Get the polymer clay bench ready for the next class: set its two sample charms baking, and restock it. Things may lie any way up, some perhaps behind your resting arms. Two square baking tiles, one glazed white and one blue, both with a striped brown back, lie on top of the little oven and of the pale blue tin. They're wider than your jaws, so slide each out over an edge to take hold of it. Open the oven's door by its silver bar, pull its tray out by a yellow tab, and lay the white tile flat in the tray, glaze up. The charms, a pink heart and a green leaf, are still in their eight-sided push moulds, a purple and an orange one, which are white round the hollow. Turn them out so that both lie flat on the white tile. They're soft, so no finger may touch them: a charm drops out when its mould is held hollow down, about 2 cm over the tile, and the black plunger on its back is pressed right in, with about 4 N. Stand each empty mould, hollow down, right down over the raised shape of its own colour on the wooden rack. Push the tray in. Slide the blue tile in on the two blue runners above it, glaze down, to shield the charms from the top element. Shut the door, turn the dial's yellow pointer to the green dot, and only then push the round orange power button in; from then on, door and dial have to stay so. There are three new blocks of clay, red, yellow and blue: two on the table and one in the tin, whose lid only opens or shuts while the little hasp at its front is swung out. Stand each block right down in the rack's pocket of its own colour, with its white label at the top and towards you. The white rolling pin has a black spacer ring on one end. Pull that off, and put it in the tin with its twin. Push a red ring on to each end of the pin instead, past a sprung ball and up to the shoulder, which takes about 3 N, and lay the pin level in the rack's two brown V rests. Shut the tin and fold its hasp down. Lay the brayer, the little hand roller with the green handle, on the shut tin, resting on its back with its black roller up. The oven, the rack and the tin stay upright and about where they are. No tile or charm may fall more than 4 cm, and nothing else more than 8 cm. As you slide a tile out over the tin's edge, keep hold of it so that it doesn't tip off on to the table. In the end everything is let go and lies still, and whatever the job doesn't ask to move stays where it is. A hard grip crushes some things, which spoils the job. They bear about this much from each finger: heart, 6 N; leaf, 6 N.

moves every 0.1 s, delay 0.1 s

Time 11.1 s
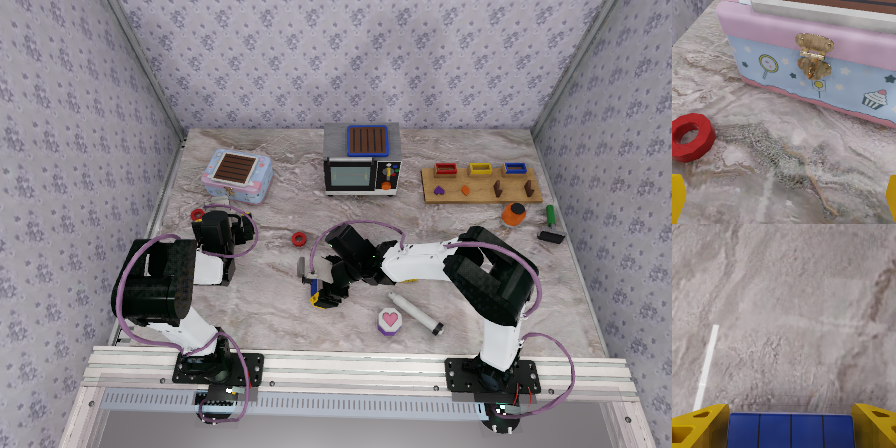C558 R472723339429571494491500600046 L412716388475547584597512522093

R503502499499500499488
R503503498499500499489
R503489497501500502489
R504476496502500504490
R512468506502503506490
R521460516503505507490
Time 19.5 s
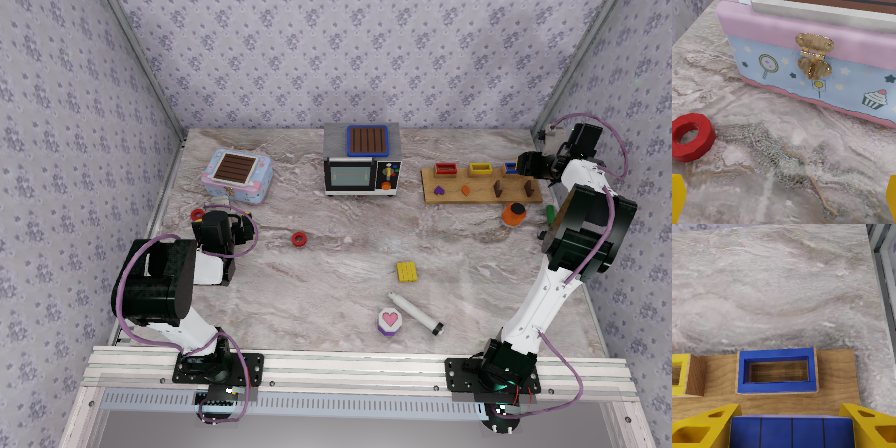C558 R622708427494571570600510498045 L412716388475547584597512522093

R490503513499499501490
R492500516
R493499514501498499490
R493500511
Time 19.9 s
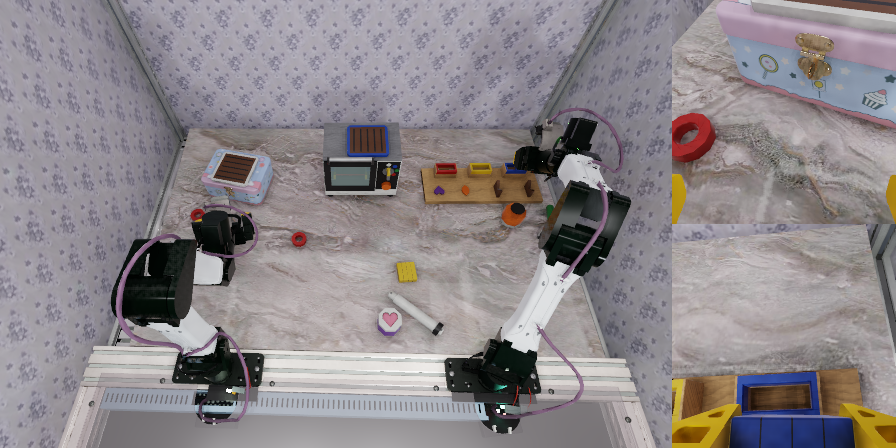C558 R621708432494571570599510498045 L412716388475547584597512522093

R492501509501498499490
R491504507
R491507505501497500490
R491509505501496500490
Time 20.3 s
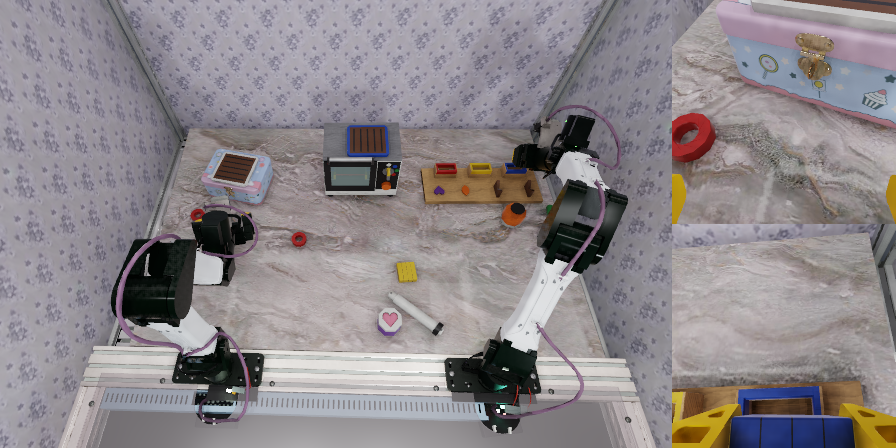C558 R621709433494571570600510499045 L412716388475547584597512522093

R492507505501497500490
R492504505502497500490
R492500505503497499490
R492499505503497499490
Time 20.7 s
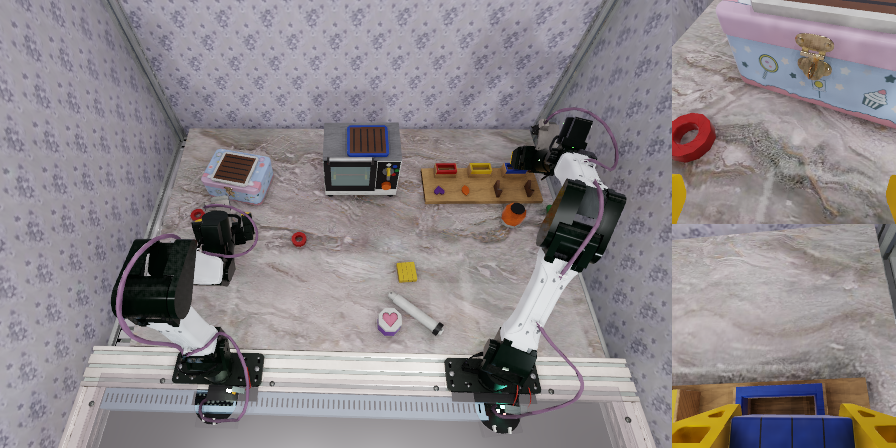C558 R621711433494572569599510499045 L412716388475547584597512522093

R492499505503497499490
R492499505503497499490
R493500504502497499490
R495501502
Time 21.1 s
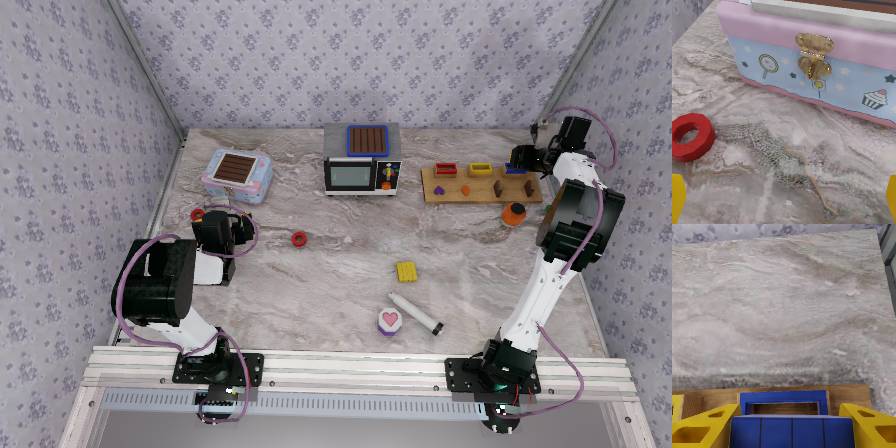C558 R619710434493571571600509500045 L412716388475547584597512522093

R497502500
R499503498
R499503498
R499502499
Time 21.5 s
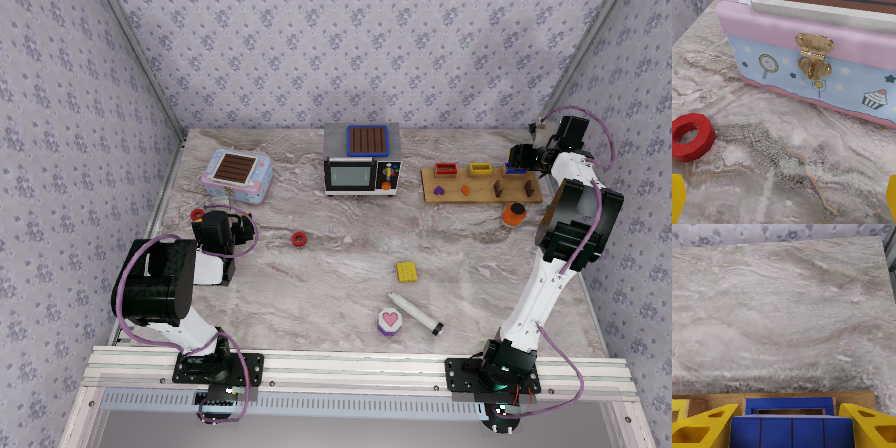C558 R619711434493570571600509501045 L412716388475547584597512522093

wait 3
R500503500
R500505500
R500507500499500501490
R500509500
R501510500
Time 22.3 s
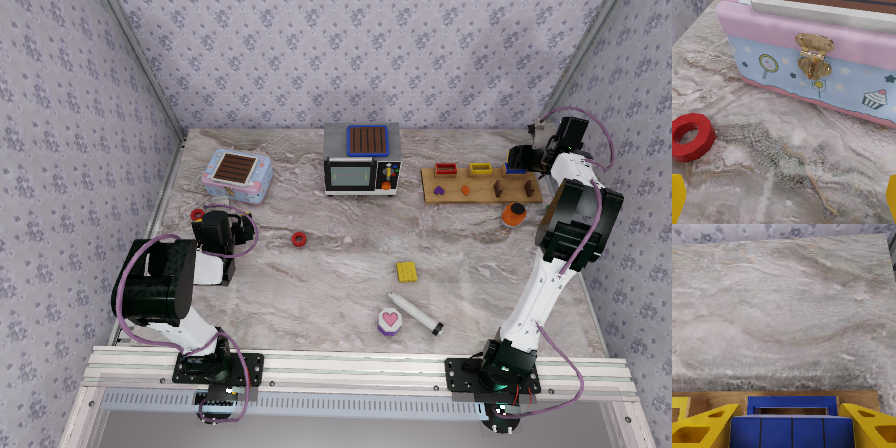C558 R618712435492571570600510502045 L412716388475547584597512522093

R503509501499501501490
R505507501
R507508500
R507509499498502501490
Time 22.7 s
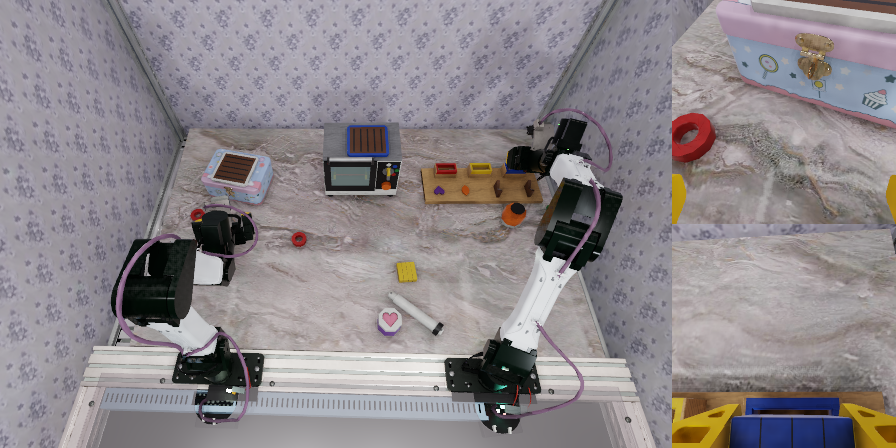C558 R618713435491570571599510503045 L412716388475547584597512522093

R505509499497502501490
R504507499
R504505499
R504505499
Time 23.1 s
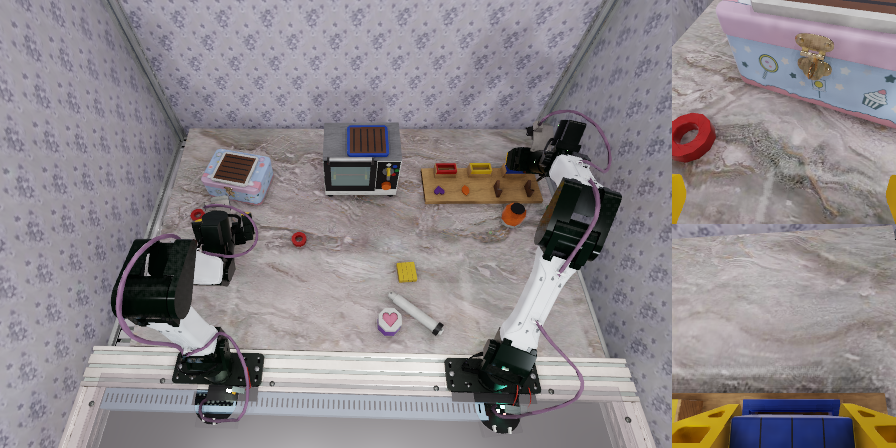C558 R619714435491570570599510503045 L412716388475547584597512522093

R504505499
R503503499
R502498499
R502496499
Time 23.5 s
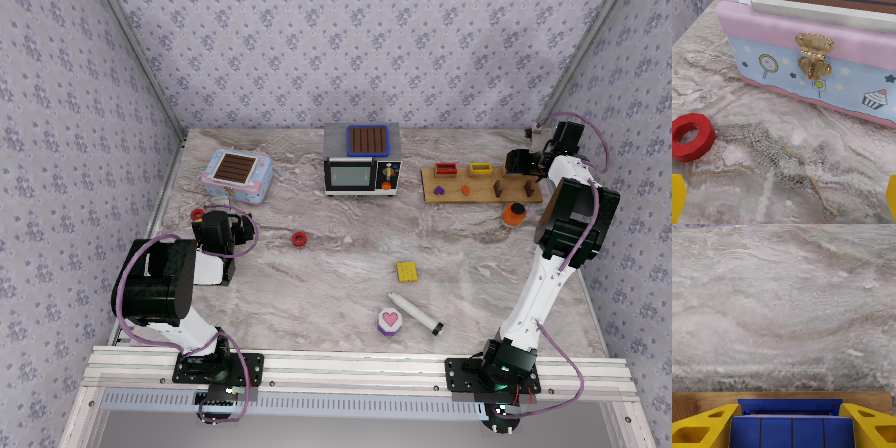C558 R619716435491572569599511502045 L412716388475547584597512522093

R502497499
R502497499
R502498499
R502498499
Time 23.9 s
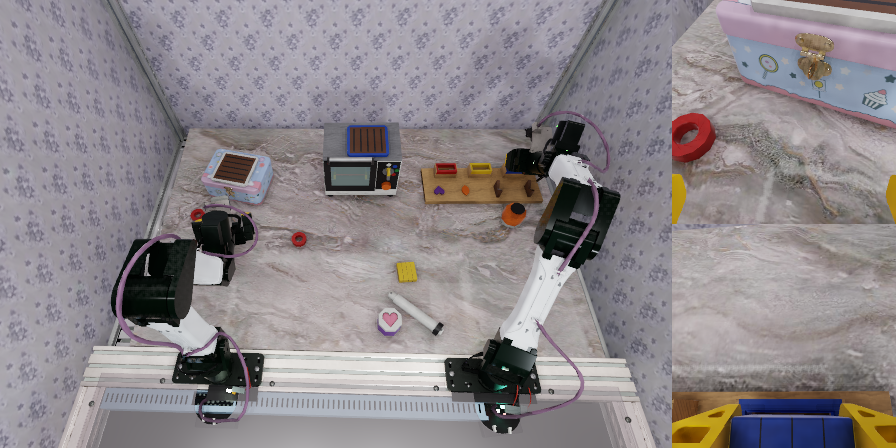C558 R619716435491572569599511502045 L412716388475547584597512522093

R502498499
R502498499
R501499499
R501498499
R501498499
R501498499
hold
R500498499
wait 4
R502499501501500497490
R503500502502500494490
R502501503502500493490
R501503503502501493490
R499505502502500493490
R498506502502500493490
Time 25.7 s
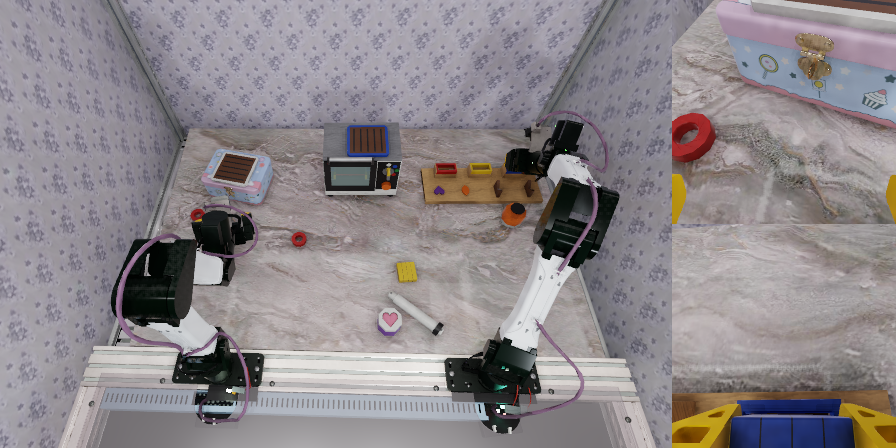C558 R619717435494573569600508500045 L412716388475547584597512522093

R497505501502499496490
R495504500501498498490
R495503500501498498514
R495502499501498498505
